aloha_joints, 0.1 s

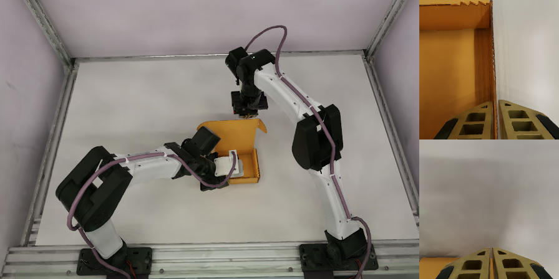R joints 29 136 130 -81 0 24, 414 -78 92, 4 3 -100, 5 -100 -3, 0. L joints -44 99 52 -15 24 37, 220 -9 38, 1 -59 -81, -100 -4 2, 2. Camera -141 21 943, 49 2 -87, -1 -100 -3
[-0.772, 1.736, 0.912, -0.266, 0.421, 0.640, 0.02, 0.500, 2.380, 2.268, -1.409, -0.006, 0.427, 0.00]

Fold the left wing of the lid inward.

[-0.772, 1.736, 0.912, -0.266, 0.421, 0.640, 0.00, 0.529, 2.476, 2.385, -1.534, -0.037, 0.481, 0.00]
